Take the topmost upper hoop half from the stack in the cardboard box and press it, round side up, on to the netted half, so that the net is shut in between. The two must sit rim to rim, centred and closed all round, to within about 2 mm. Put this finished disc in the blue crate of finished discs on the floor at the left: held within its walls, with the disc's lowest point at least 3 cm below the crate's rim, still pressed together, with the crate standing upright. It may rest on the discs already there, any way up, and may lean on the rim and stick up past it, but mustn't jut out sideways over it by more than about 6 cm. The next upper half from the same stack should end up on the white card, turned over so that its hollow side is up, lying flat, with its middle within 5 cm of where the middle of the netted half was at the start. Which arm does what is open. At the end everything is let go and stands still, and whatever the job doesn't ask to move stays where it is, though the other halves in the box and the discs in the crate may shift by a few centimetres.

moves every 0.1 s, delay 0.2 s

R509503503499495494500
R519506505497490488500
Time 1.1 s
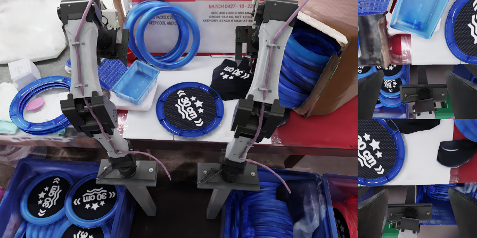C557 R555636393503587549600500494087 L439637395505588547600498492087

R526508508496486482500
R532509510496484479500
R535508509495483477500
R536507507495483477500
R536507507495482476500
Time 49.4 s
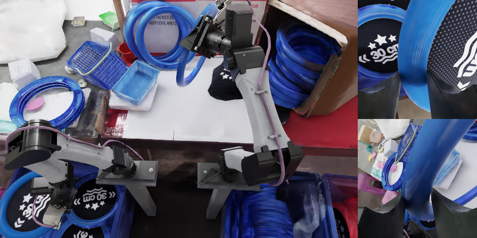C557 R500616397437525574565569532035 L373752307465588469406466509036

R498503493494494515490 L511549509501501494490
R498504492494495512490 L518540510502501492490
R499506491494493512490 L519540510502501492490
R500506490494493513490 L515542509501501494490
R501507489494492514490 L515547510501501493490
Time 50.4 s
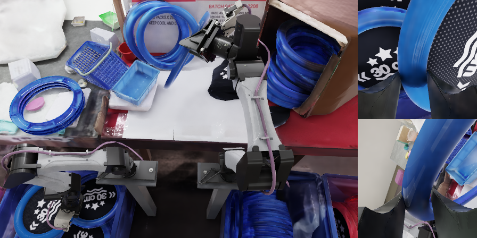C557 R499615394423507564537586534035 L369779307468589467405469511036

R501508493495496506490 L521523509501501494490
R502508493495497505490 L521520509502501494490
R502507495496497504490 L521518509502501494490
R503507496496498504490 L521518509502501494490
R503508496496498504490 L522518509502501494490
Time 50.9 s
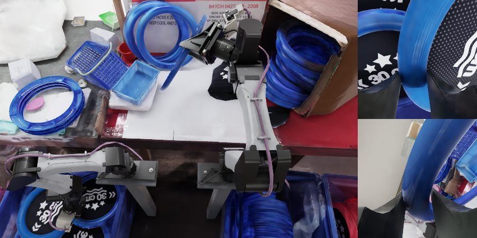C557 R499615392420503560529590534035 L369785307468589467405470511036

R503508497496498504490 L522518509502501494490
R503508497496499503490 L522516510501501494490
R503508498496499502490 L522513510501501494490
R504508498497500501490 L522510509502501494490
R504507499 L522509508502500494490
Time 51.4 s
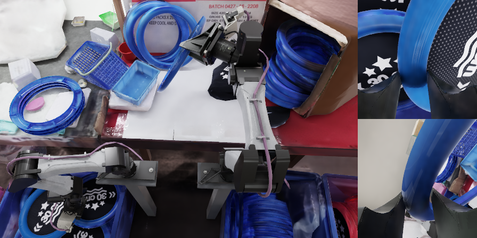C557 R498615392419501558525591533035 L369788308469589466405471511036

R503505499 L523509508502500494490
R501503499 L523509508502500494490
L522508508502500495490
L518506506502500496490
L511503504
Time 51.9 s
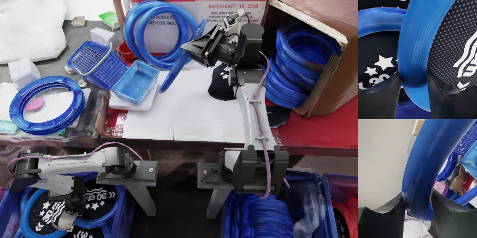C557 R499617391419502558524592531035 L371789309470590467405472511036

L505501503
L501500502
hold
hold
L500503501
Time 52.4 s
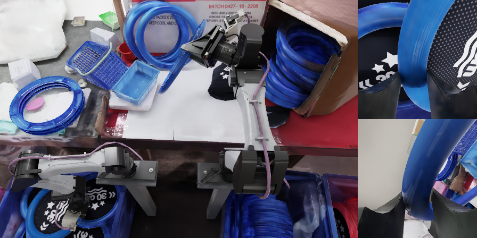C557 R499617391419502558524592531035 L373790310472590468404474510036

L500506501
L500507501
L499507500
L494507499
L491506499
L490507499
L491507499
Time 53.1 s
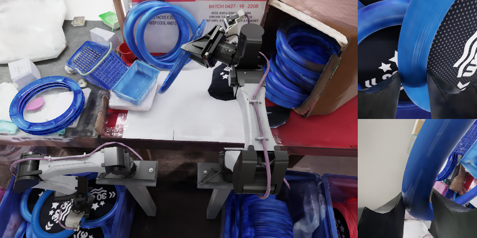C557 R499617391419502558524592531035 L377793310475591468403477510036

L491507499500501502490
L492507499
L491507499
L492507499
L492507499
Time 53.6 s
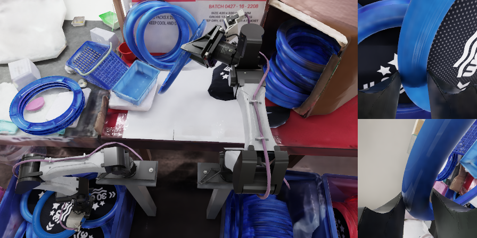C557 R499617391419502558524592531035 L376796310475591468403477510036

L492508498
L492507498
L493507498
L494508497
L495508497
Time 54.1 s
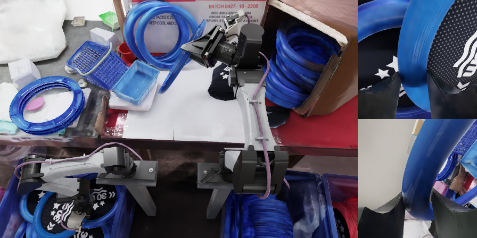C557 R499617391419502558524592531035 L375799311474592470403476510036

L496508496498501501490
L497509497
L500500500500500500490
L500500500
L500499500
